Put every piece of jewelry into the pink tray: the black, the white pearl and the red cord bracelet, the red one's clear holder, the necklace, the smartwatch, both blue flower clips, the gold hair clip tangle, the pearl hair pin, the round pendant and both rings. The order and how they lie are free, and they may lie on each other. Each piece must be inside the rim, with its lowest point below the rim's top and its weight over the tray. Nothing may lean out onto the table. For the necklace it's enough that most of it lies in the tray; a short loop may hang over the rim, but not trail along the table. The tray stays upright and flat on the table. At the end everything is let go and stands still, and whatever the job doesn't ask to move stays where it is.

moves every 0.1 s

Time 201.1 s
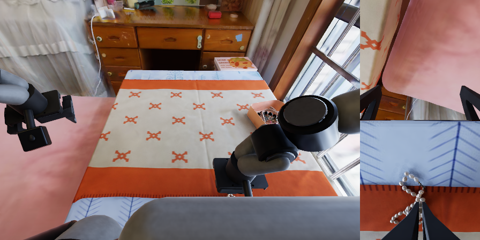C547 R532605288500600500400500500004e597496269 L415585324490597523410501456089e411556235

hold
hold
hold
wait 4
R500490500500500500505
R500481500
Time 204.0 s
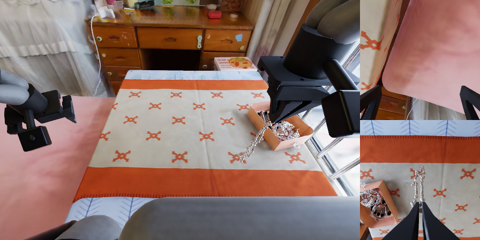C547 R542551299500600500400500500004e601488239 L415585324490597523410501456089e411556235

hold
hold
hold
hold
hold
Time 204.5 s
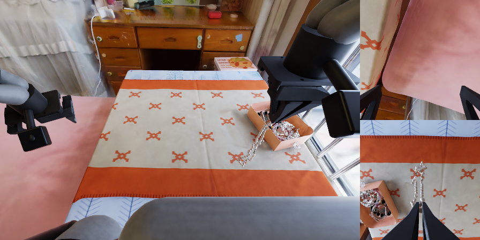C547 R542551299500600500400500500004e601488239 L415585324490597523410501456089e411556235

hold
hold
hold
hold
hold
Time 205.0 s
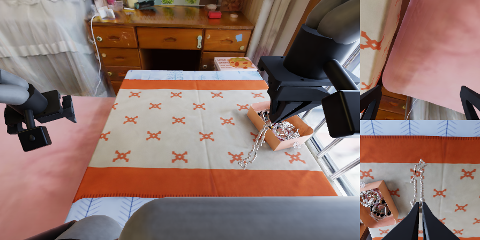C547 R542551299500600500400500500004e601488239 L415585324490597523410501456089e411556235

hold
hold
hold
hold
hold
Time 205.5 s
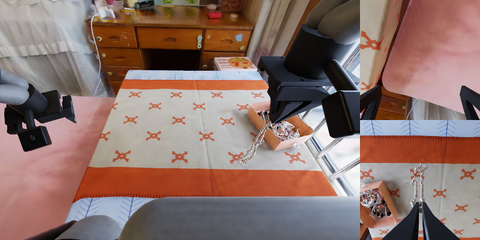C547 R542551299500600500400500500004e601488239 L415585324490597523410501456089e411556235

hold
hold
hold
hold
hold
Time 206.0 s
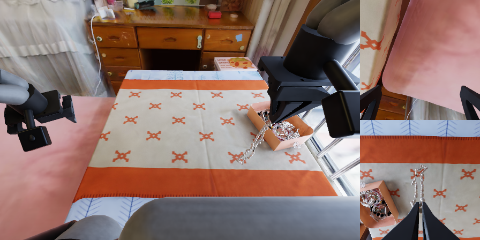C547 R542551299500600500400500500004e601488239 L415585324490597523410501456089e411556235

hold
hold
hold
hold
hold
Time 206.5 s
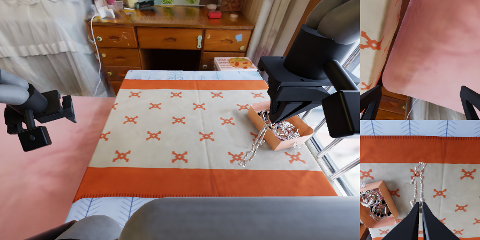C547 R542551299500600500400500500004e601488239 L415585324490597523410501456089e411556235

hold
hold
hold
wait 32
R509498509
R518495519
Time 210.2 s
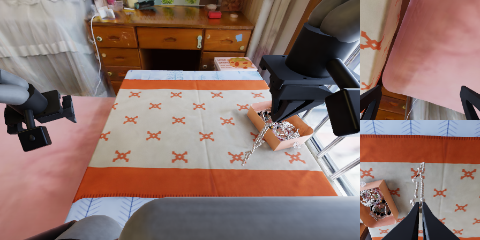C547 R544551300499600500400499499004e601488240 L415585324490597523410501456089e411556235

R524493526
R524493526
R523494525
R523495526
R523497526
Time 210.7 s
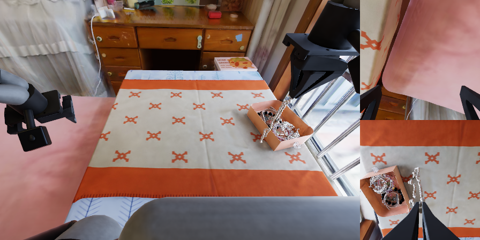C547 R556548313499600500400499500004e602489246 L415585324490597523410501456089e411556235

R523498526
R523499526
R522500526
R522501526
R523501526e494501522
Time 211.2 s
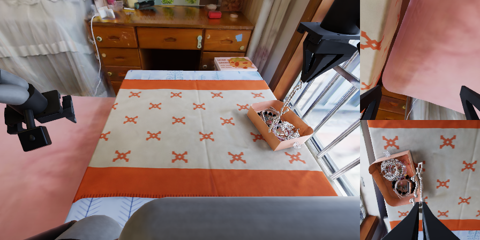C547 R568547325499600500400499500004e602491255 L415585324490597523410501456089e411556235

R523500526e493501523
R521500526
R519500525
R521501526
R519502524
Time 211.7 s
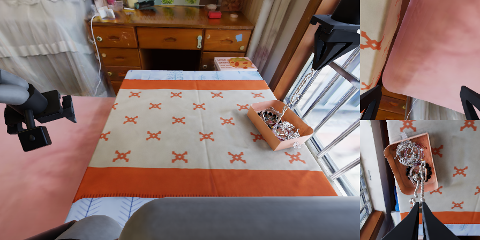C547 R581548338500600501400500501004e599493266 L415585324490597523410501456089e411556235

R516503523
R511509518e493506520
R507513514e500509515
R501522507
R499530503
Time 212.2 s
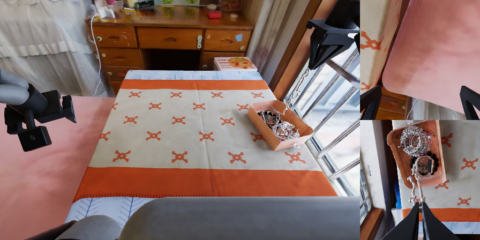C547 R584554345501600501400501498004e600498274 L415585324490597523410501456089e411556235

R503538498
R503539498
R501536498
R500535499
R501535499
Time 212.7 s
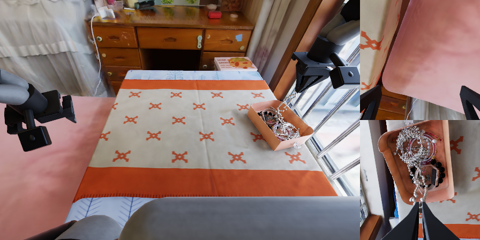C547 R585571345501600501400501499004e608508274 L415585324490597523410501456089e411556235

R500536499
R499535499
R499532500
R500521500
R500516500
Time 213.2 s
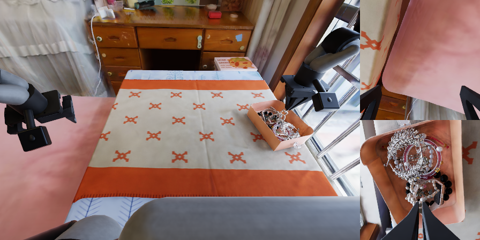C547 R586587344501600499400501499004e611516275 L415585324490597523410501456089e411556235

R499514502
R499513502
R499512501
R499509501
R499506502
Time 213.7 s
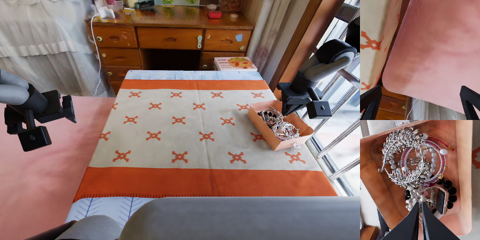C547 R586593344501600499400501499004e612519275 L415585324490597523410501456089e411556235

R498504502
R499504502
R499504502
R499504502
R499504502
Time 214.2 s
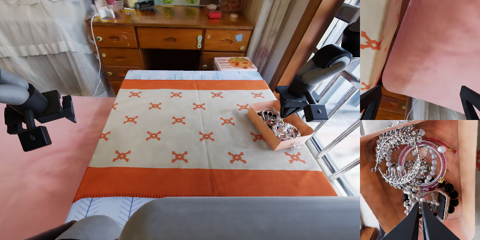C547 R586595344501600500400501499004e613520275 L415585324490597523410501456089e411556235

R499502502
R499500502501500501518
R499499502501500501518
R499498502501500500513
R499498501
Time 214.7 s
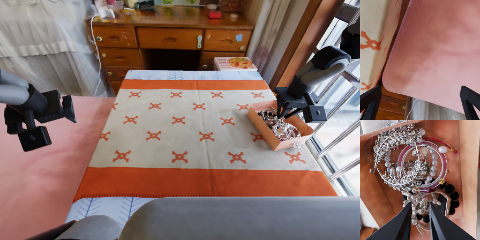C547 R585596344501600500400501499020e613521276 L415585324490597523410501456089e411556235

R499498501
hold
hold
hold
hold
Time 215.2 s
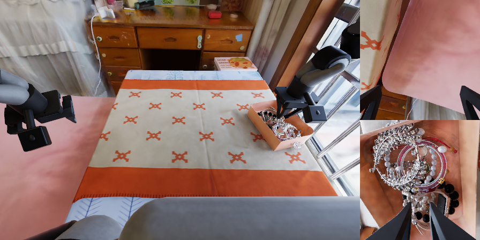C547 R585596344501600500400501499020e613521275 L415585324490597523410501456089e411556235

hold
hold
hold
hold
hold
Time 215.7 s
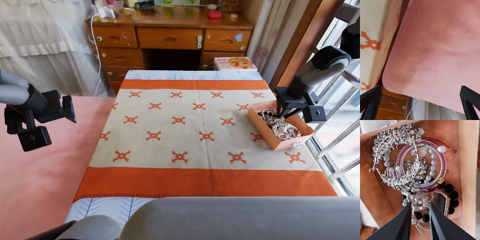C547 R585596344501600500400501499020e613521275 L415585324490597523410501456089e411556235

hold
hold
hold
hold
hold
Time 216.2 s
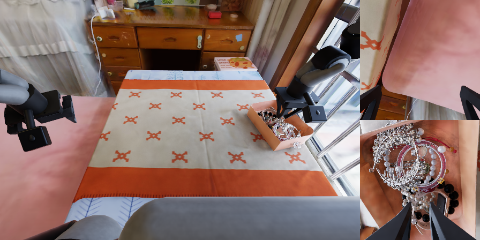C547 R585596344501600500400501499020e613520275 L415585324490597523410501456089e411556235

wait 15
R500492500
R500485500
R500474500
R503469499
R503466498499500499524
R501464498499500500524
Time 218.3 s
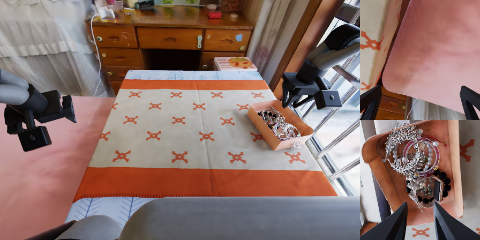C547 R586582344500600500400500500036e611514274 L415585324490597523410501456089e411556235

R501464498500500499540
R498463498500499499540
R498478498500499499534
R500492500500499499515
R500501499499499500505
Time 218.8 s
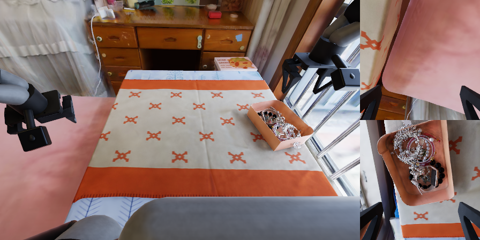C547 R586570344500600501400499500086e609507272 L415585324490597523410501456089e411556235

R500503498
R500503499
R500503499
hold
hold
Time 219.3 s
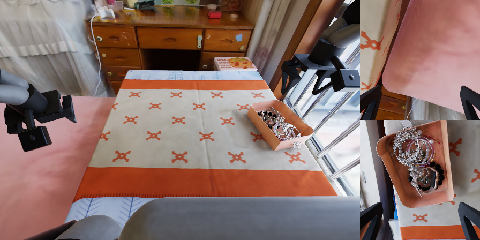C547 R585571343499600501400499500087e609508272 L415585324490597523410501456089e411556235

hold
hold
hold
hold
hold
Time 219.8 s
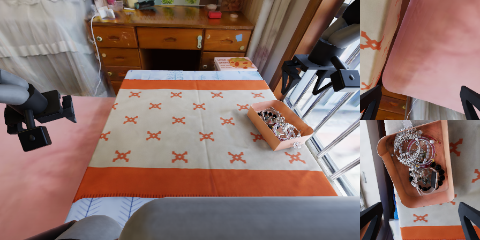C547 R586571343500600500400500500087e609508272 L415585324490597523410501456089e411556235

hold
hold
hold
hold
hold
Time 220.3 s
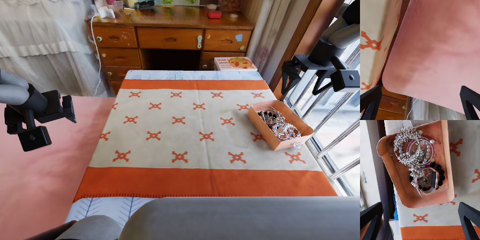C547 R586571343500600500400500500087e609508272 L415585324490597523410501456089e411556235

done
